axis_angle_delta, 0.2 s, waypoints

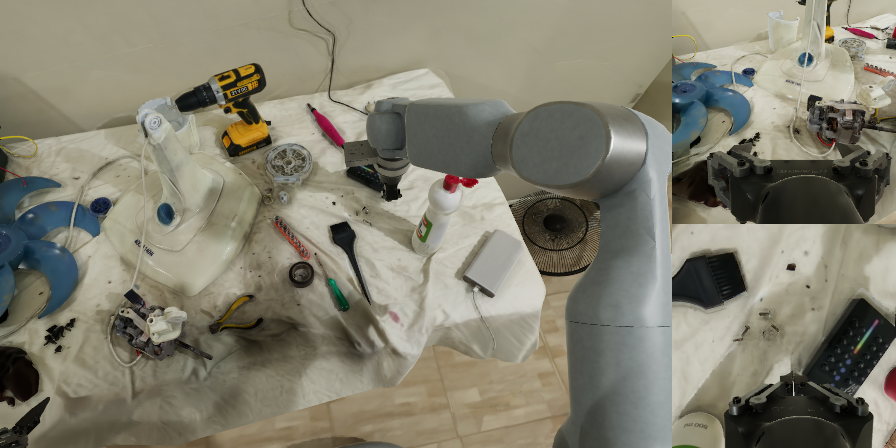R 619 -194 10, 16 -11 -98, 97 -15 17, 3. L 299 475 165, 75 -28 -60, -36 -93 -1, 102. Camera 95 33 846, 50 -10 -86, -19 -98 0

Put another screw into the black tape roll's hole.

right position: 0.0 0.1 1.6; rotation: -0.68 0.53 0.50 0.1; gripper: 0.0
